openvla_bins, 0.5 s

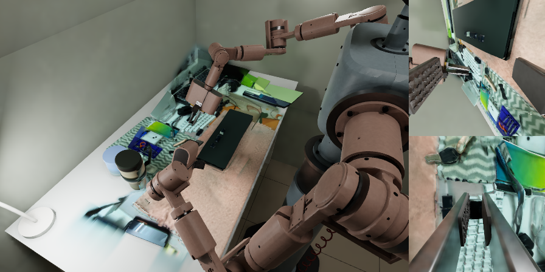R -55 -68 1177, -39 76 52, -84 -53 15, 13. L -29 65 953, 29 -23 93, -24 92 30, 82. Camera 822, 0 -72 -69

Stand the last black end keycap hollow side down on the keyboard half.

212 129 132 127 127 121 28 128 128 128 128 128 128 254
